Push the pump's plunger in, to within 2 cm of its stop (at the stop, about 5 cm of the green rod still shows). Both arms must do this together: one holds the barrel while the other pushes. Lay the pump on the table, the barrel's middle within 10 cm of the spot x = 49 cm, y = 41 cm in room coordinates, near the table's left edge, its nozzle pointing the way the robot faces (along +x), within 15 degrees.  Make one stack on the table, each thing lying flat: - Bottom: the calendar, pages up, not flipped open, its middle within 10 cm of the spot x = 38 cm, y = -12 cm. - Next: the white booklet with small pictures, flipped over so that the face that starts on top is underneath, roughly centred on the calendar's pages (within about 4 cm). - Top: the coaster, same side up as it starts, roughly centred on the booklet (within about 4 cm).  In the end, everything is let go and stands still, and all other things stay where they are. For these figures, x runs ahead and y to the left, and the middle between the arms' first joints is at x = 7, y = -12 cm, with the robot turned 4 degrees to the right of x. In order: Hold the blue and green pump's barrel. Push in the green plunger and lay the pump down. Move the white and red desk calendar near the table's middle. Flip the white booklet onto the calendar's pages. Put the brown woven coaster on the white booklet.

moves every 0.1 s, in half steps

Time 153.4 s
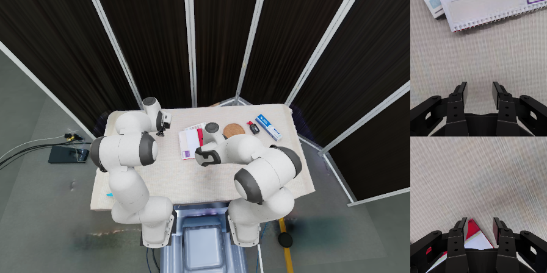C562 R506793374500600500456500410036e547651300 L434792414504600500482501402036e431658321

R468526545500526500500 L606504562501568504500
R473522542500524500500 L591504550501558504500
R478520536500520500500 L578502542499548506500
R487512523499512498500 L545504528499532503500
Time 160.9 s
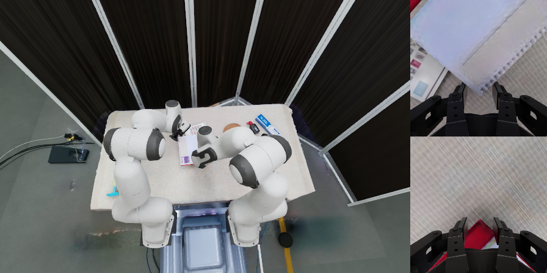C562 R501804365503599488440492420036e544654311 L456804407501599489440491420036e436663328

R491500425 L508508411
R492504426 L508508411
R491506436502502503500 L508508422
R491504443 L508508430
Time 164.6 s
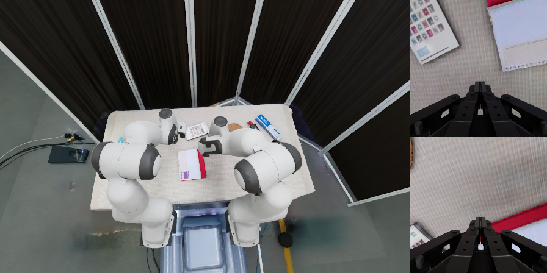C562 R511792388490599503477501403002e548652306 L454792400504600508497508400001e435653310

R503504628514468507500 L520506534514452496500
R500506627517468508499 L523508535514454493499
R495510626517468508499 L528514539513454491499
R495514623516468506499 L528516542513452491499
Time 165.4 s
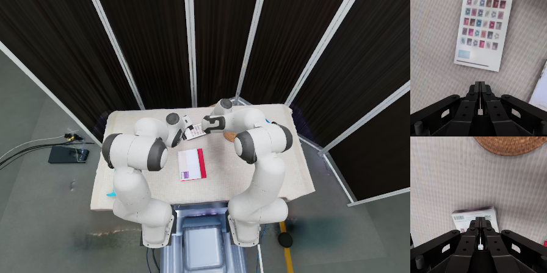C562 R510796429479596517513520403002e552665333 L463796412505596527551521417001e440657319

R497502514 L506504508502494499499
R497498507 L502502503
hold
hold
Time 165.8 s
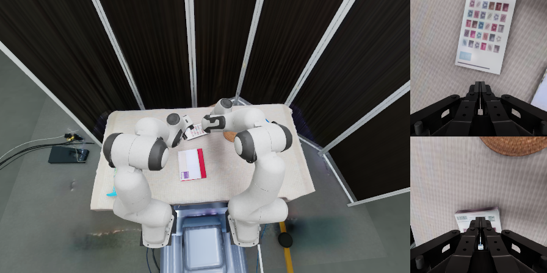C562 R510796430479596517514521403002e552666334 L463796413505596527553521418001e440658320

hold
R503508501 L500510500
R507516503 L500518500
R514538507 L499538498
R521552510 L499550498
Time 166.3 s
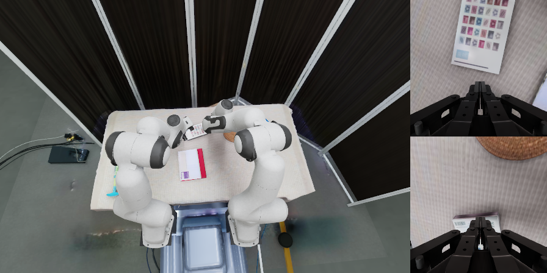C562 R512801431479596517514520403002e553668337 L463801412504596527553520418001e441660323

R514560507 L500556500
R506554506 L505552504
R495534503 L506536506
R494522502 L506524506
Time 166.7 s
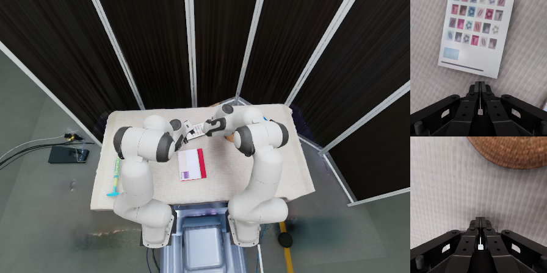C562 R513811431479596517514520403002e553674343 L464810412504596527553521418001e444665330

R494508499 L505508504
R493502497 L505502504
R494500499 L507500503
R496500498 L504502502
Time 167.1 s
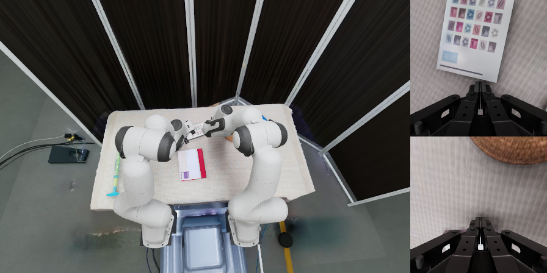C562 R512811431478596517514521403002e553674343 L465811413505596527553521418001e445665331

R497500499 L502502503
R497500499 L502502503
R496500498 L505500504
L506502501
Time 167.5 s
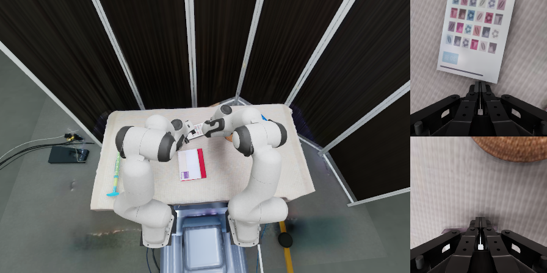C562 R511811431479596517514521403002e552674343 L465811413504596527553521418001e445666331

R496500498 L507502503
R493500497 L509502503
R492490496 L508492504
R492480496 L509482503
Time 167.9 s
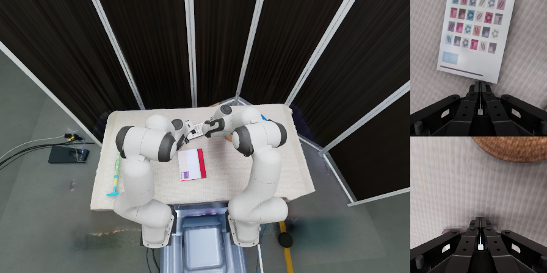C562 R511810431479596518514521403002e552673342 L465810413504596527553521418001e445665330

R492456496 L509456503
R491440494 L508438502
R490432492 L507430500
R492436491 L509436499
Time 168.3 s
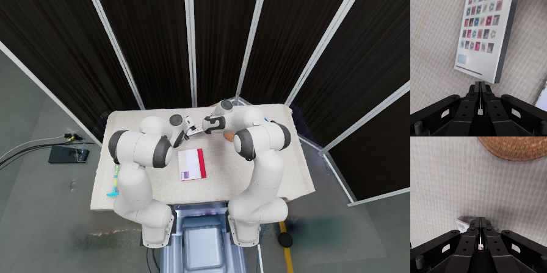C562 R511799431479596518514521403002e552668336 L465798413504596527553521418001e443660322

R492456491 L509456499
R491472494 L509470499
R491490494 L507490500
R489496495 L508496502
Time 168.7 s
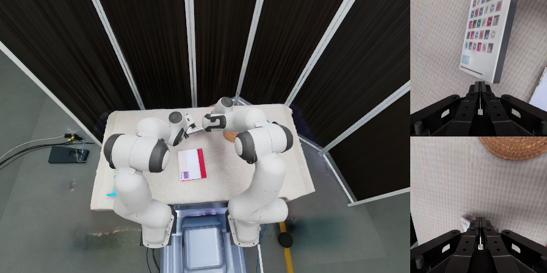C562 R511794431479596518514521403002e553665333 L465794413504596527553521418001e441657318

R491498494 L508498502
R491498494 L508498502
R491498494 L508498502
R491498494 L508498502
R491498497 L508498502
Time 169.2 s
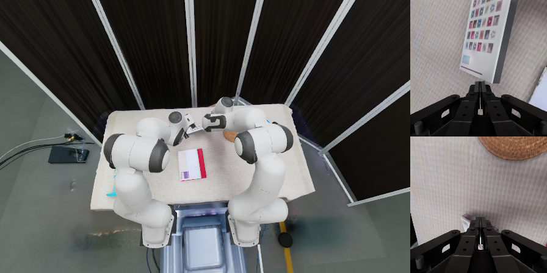C562 R511794431479596518514521403002e552665333 L465794413504596527553521418001e441657318

R491500497 L508498502
R491500497 L508498502
R491500497 L508498502
R491500497 L508498502
R491500497 L508498502
R491500497 L508498502
R489496491496500501499 L508494497498502497499
R487492484492500498499 L507490496492502496499
R487480473482502495499 L504478485483504492499
R486472464476504492499 L503470479477504491499
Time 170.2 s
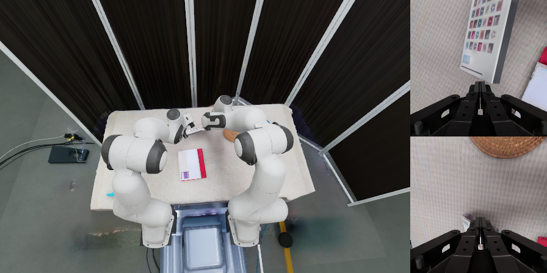C562 R511792427482598510513512402002e552664331 L464792410507598518552512415001e439656316

R485470448466506489499 L502466463470506487499
R482472437461508488499 L498468453464508486499
R480484422455508487499 L496478440456508484499
R479490418456508488499 L496486436454508485499
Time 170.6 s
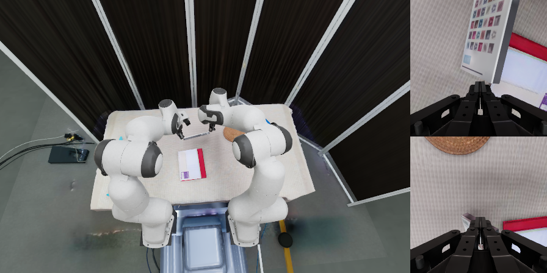C562 R509787413490598482508482402002e550663329 L462787399516598489548483414001e436654313

R478498413455508489499 L495494431454508485499
R477500415455508489499 L495496434455508487499
R476498417453508491499 L495498434455508487499
R477498419455508489499 L495498434455506487499
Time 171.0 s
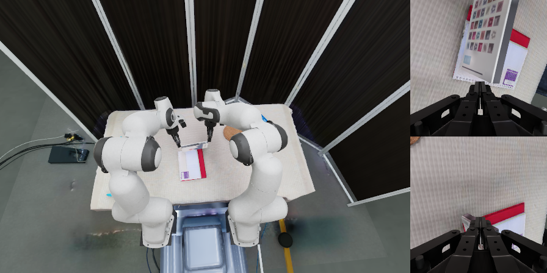C562 R507787394497587451499451413002e547666333 L459786384522588457540452422001e434656318

R477498422453508491499 L497500435452504486499
R477500422453506491499 L496500436452504486499
R476500425454506492499 L496500440453504488499
R477502426454506492499 L495502438455504489499
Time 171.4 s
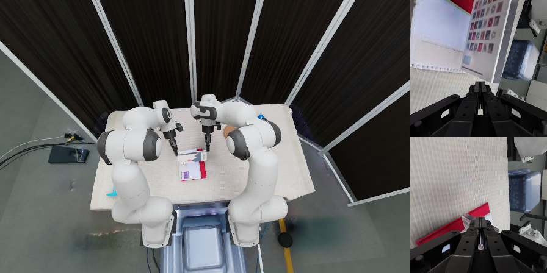C562 R505788377501565424492425435002e546673341 L456787369526566429533425442001e432662328

R476500427452506493499 L497502437453504491499
R476502432452506493499 L496504440453502491499
R476504435455506494499 L496504443455502489499
R477502436457506493499 L497502445457502490499
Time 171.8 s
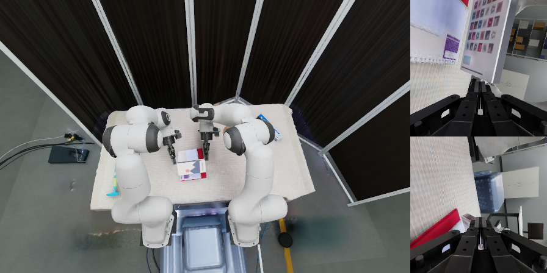C562 R502788362501536407486408464002e544682349 L453788355527537411526408470001e431671339

R479502447464506493499 L498502453464502493499
R481502457471506496499 L502502463469502494499
R483510475482504498499 L504510478481500496499
R484518484489502498499 L507518488488498496499
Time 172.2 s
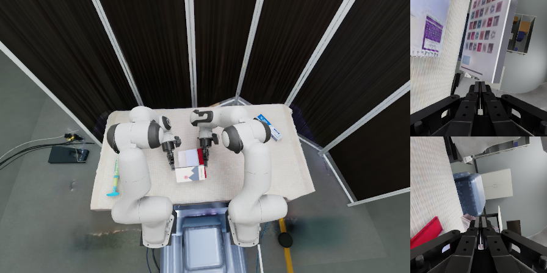C562 R501790354500518402482403482002e543690353 L452789348526518405523403488001e429678346

R484524506 L507524507
R485520517 L506520520
R485512532 L507514532
R485508532 L507506532
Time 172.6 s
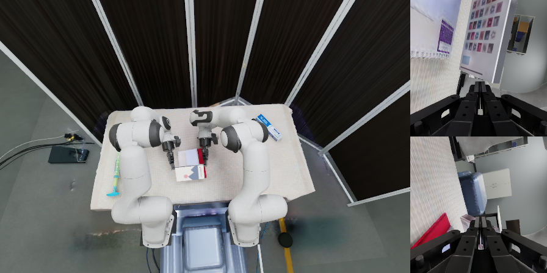C562 R500793357500517401482403483002e543695356 L451793351526517405522403488001e429683349

R485510532 L507506532
R485510532503502501499 L505506533500498500499
R485510532511502502499 L505506533510498501499
R484508530521502503499 L507506532520498501499
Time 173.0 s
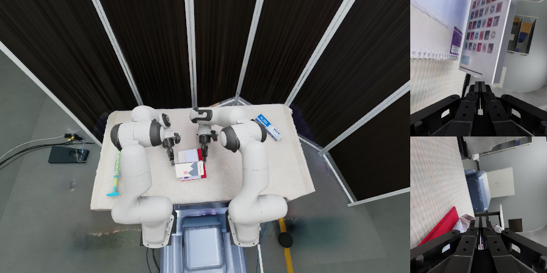C562 R499795364499522402482404478002e542697357 L450795358526522406523404484001e429685350

R484508530531500503499 L507504532531500503499
R484508530537500504499 L506506530535500506499
R486516529538502506499 L507512529537498504499
R486524526538504506499 L509520525538498503499
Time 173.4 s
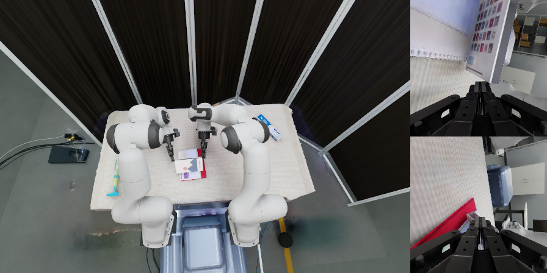C562 R498797371499546411486412455002e542688352 L449797365524546415526412460001e430676344

R488530522539502505499 L509526521538498503499
R489530519539500505499 L509526518538498503499
R487530513539500505499 L509528513538498503499
R486534512539502508499 L509532513538498503499
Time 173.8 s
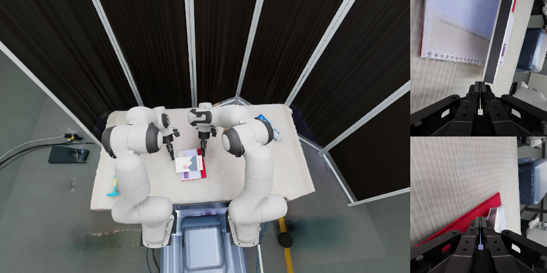C562 R498803376497568427489427432002e542678345 L449803370522569431529428437001e431668336

R488532508535502506499 L511530509535498503499
R489526505529502504499 L512524504530498502499
R489518502519500504499 L511516502520498501499
R489512502514502503499 L513510501512498499499
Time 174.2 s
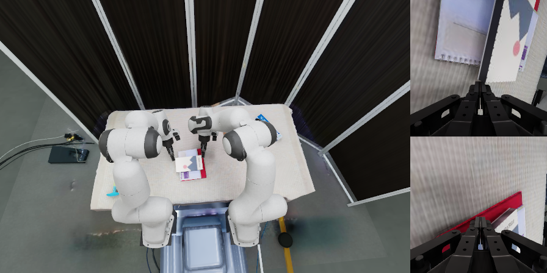C562 R497808377495580441490441420002e542673340 L448807371520581445531441425001e432663330

R498504501507502503499 L507504503
R504500502 L500500500
R509498503 L491498497
R515500504 L485498496
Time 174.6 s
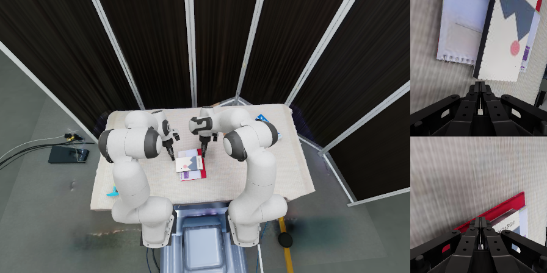C562 R498808378494582442490442419002e543672339 L448808371521581446531442425001e432663330

R514500503 L488500496
R507500500 L495500496
hold
hold
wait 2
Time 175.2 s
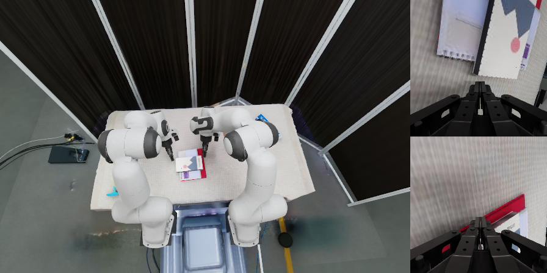C562 R499808378493582442490442419002e543671339 L447808371522581446531442425001e432663329

hold
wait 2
R504490502 L502490503
R507478503501498502499 L504478507501500502499
R517452503501496504499 L517452518504498502499
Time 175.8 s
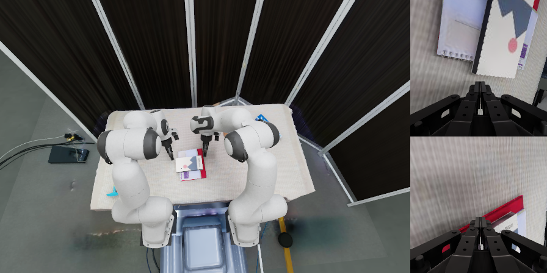C562 R500805378494582443492443418002e544670337 L447805372521582447532443424001e432662327

R525432505500496507499 L527436523505498504499
R548428514503492515499 L554434546509496506499
R564436520506488523499 L573442562511494509499
R579468522508486526499 L594472579514492510499
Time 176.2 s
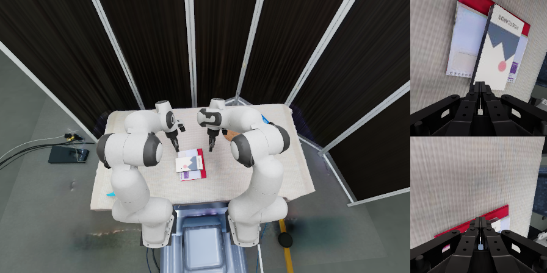C562 R509793382490583445502445417002e548663330 L456793380519586453536449422001e434658321

R582492522508486526499 L598492582514492510499
R580506526508486526499 L596508587516490509499
R578502527509484528499 L595508585514490510499
R578498530511484527499 L595502585515492512499
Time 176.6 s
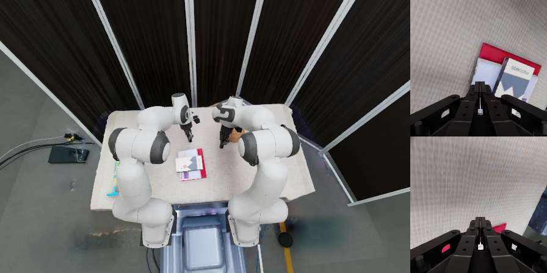C562 R528792388479583449524454415002e556662329 L478792399514593465545462419001e442663328

R575498529511484527499 L599502583515492512499
R570500530511484524499 L601506584517490511499
R569502531509486525499 L598506582516490509499
R570504533512486526499 L598506582516492509499
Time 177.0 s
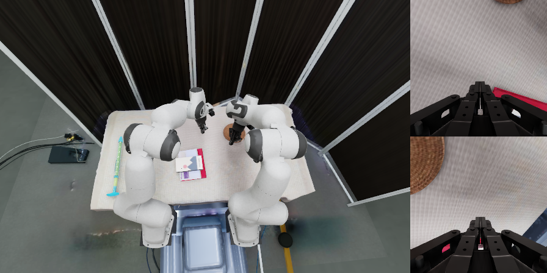C562 R544792394470583453541467415002e563663330 L499792416510597477553475419001e450671336

R571504534512484526499 L599508581516492509499
R568506534511484524499 L603512578517490511499
R562508536511484524499 L603516578517490511499
R563514537514486524499 L601518577516492509499
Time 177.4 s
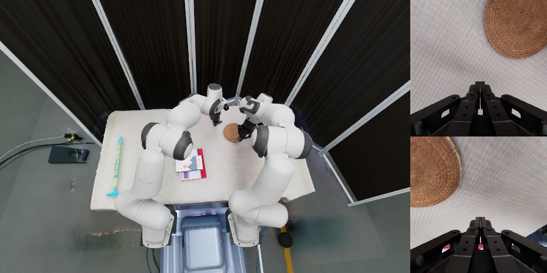C562 R558794400461582457556484418002e570667334 L520794431505599490559489420001e462684343

R563514537514488524499 L600520575514492507499
R552512531511490519499 L584518564512492507499
R542510527508490516499 L570516552510494508499
R524506518505492511499 L545508535506496506499
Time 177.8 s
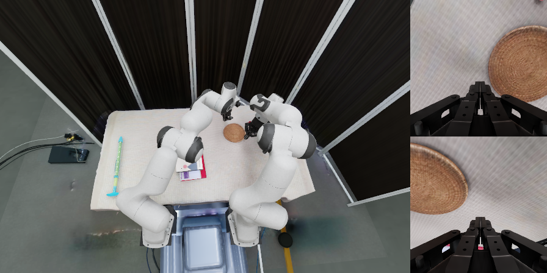C562 R569796406454580460563498422002e577672338 L536798443501600498563498422001e472701347

R515504512503496508499 L530504523504496502499
R506502506 L511502509
L502502503
hold
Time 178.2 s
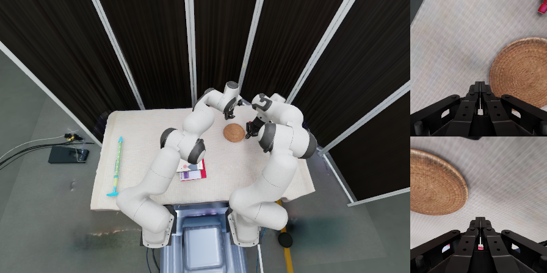C562 R570797407453579461564500423002e578674339 L539798445500600499564499423001e474706348

hold
hold
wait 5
R500508500 L500508500
R498516501 L500516500
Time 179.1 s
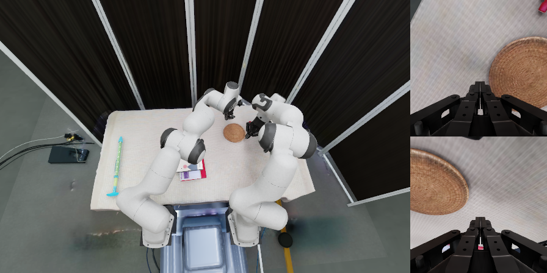C562 R570797407452578460564500423002e579674339 L539799445500600499564499423001e474707348

R498538504 L498538497
R496552505 L498552494
R496558505 L498556494
R496552505 L502550496
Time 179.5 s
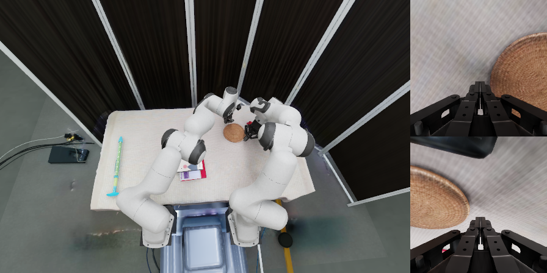C562 R569807407452578461563500423002e580679343 L538809444500600499564499423001e474710349

R499532506 L502530499
R501518502 L502518499
R503508501 L503508501
R501508502 L503506501
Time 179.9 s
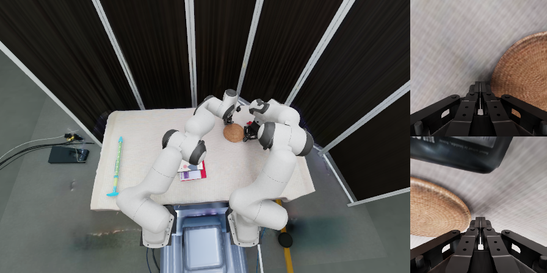C562 R569811408452578461563500423002e580681345 L538813443500600499564500423001e475712349

R501510502 L503508501
R501510502 L502508499
R503508501 L502510499
R501508502 L502512499
R501508502 L502512499
R501508502 L502512499
R501508502 L502512499
R501508502 L502512499
R501508502 L502512499
R501508502 L502512499
R501508502 L502512499
R501508502 L502512499
R501508502 L502512499
R501508502 L502512499
R501508502 L502512499
R501508502 L502512499
R501508502 L502512499
R501506502 L503508498
R499502503 L505504497
R498500504 L506502494
R497498507 L507500493
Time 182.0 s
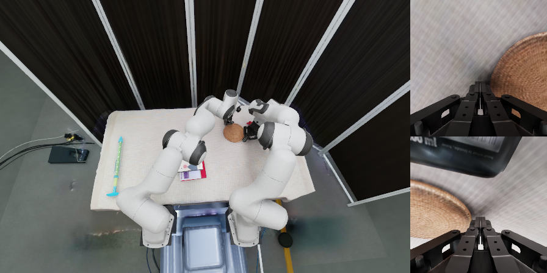C562 R568812408452578460564500423002e580682345 L538813443500600499564500423001e475712349

R496498505 L507500493
R497498502 L504500495
R498498501 L502500496
R497498502 L502500496
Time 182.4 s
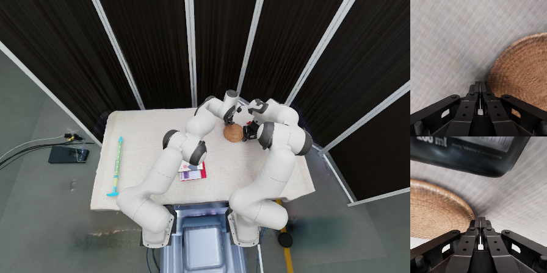C562 R568812409452579461564500423002e580682346 L539813443500600500564500423001e475712349

R498498504 L504500495
R496498505 L506500494
R494498506 L506500491
R493498507 L506500491
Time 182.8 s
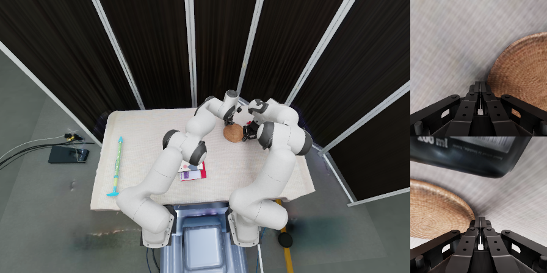C562 R568812409452579460564500423002e580682346 L539813443500600500564500423001e475712349

R493494507 L508496490
R491490508 L508492490
R493474507 L511476491
R493458507 L509462489
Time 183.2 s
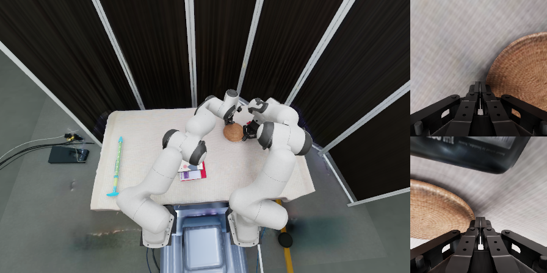C562 R568809410453579460564499423002e580682345 L539810443500600500564500423001e475710348

R492456506 L509462489
R492468506 L508474487
R491488504 L510492486
R492494506 L508500487
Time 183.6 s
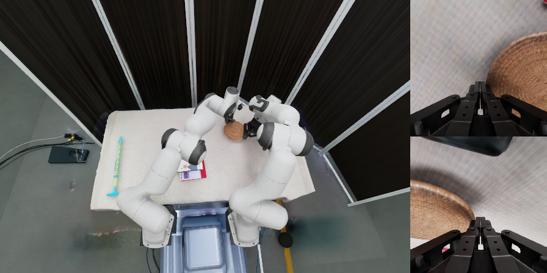C562 R568805410453579460564499423002e579679343 L539806442499600500564500423001e475707348

R492496506 L509500489
R491494508 L511500491
R490494507 L511500491
R490494507 L511500491
R490494507 L511500491
R492496506 L511500491
R492496506 L511500491
R492496506 L511500491
R490496507 L511500491
R490494507 L511500491
R490494507 L511500491
R488490503 L507494488
R486486500 L504490485
R476474492 L494478477
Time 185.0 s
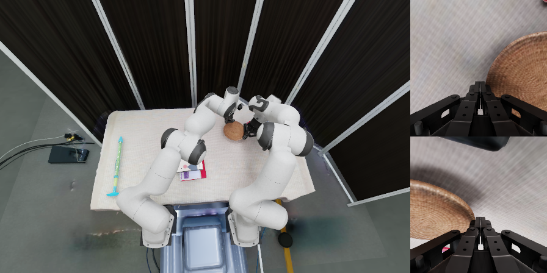C562 R567803409453579460564499423002e578677342 L539804442499600500564500423001e474704347

R468468488 L486472471
R455470479503496501499 L468474459499496498499
R446478473503494501499 L457482449499494498499
R439490466502490499499 L446496440499490498499
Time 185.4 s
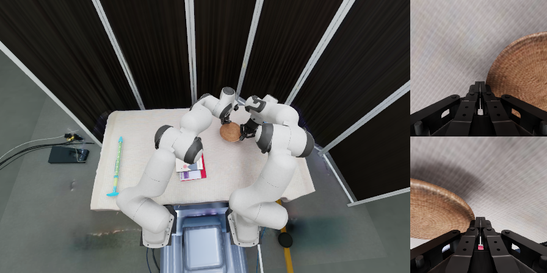C562 R559799403455579458567499426002e575672338 L530800435499600500567501426001e470691343

R440496463501490502499 L445500436501488497499
R440498463501488502499 L444500434501488497499
R441498465503490501499 L444500434499490498499
R439496466503490501499 L442498435499490498499
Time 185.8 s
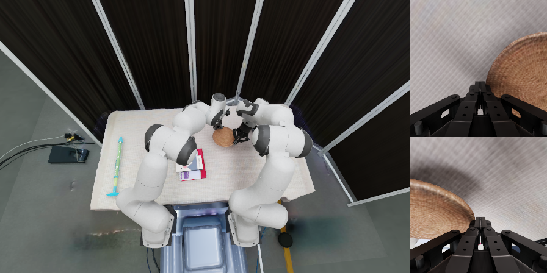C562 R548799395458578454574499432002e570668335 L516800424499600500573501432001e464678336

R438494464503490501499 L443500437499488498499
R437496463501490502499 L444500434501488497499
R438498464503490501499 L444500434501488497499
R437496463503488501499 L445498436501488497499
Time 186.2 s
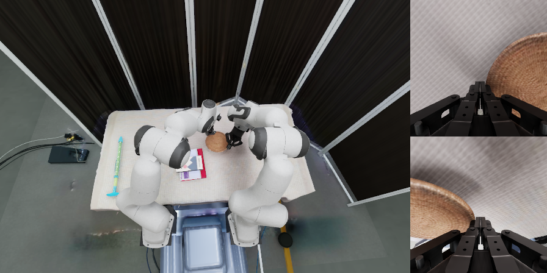C562 R537798387463578451579499439002e566665332 L502800413499600500579501439001e458668329

R437496463503488501499 L445498436499490498499
R437496463501490502499 L448498436499490498499
R436498466501490502499 L445500436501488497499
R436498466502490499499 L445500436501488497499
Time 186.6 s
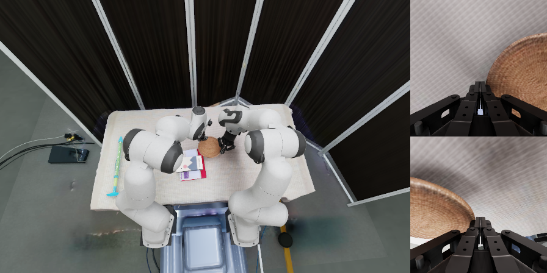C562 R526799379467578447585499447002e561663330 L489800402499600500584501446001e452661322

R435496464502490499499 L445498436499490498499
R434496462503492501499 L448498436499490498499
R435496464501492502499 L449498438501490497499
R435498464501490502499 L448498436501490497499
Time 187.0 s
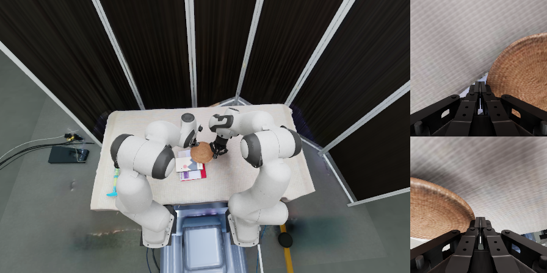C562 R514798370472578445589499454002e556661327 L475800390499600500588500453001e446656314

R432496463501490502499 L446498437502490499499
R432496463503492501499 L447498439500490500499
R432496463503492501499 L446498437500490500499
R435498467503490501499 L451498441500490500499
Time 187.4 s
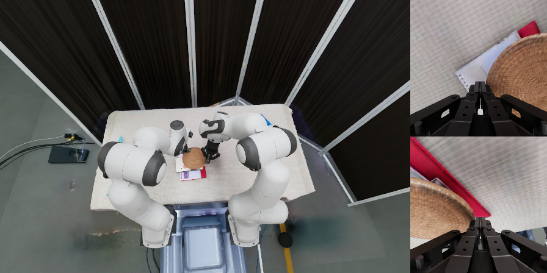C562 R502798362477579443592499461002e552660325 L462800379499600499592500461001e440652306

R437498470501492502499 L453498444502492499499
R450506476501494502499 L468508456502494499499
R458514484 L478516467
R475520495 L498520482
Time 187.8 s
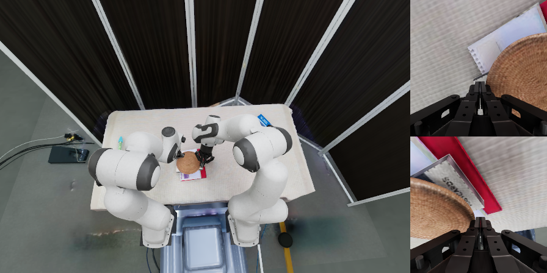C562 R495800357479579442594499466002e549660326 L454802372500600500594500465001e436651302

R485520503 L506520491
R490512507 L512516497
R491508504 L514512496
R497502502 L506504498
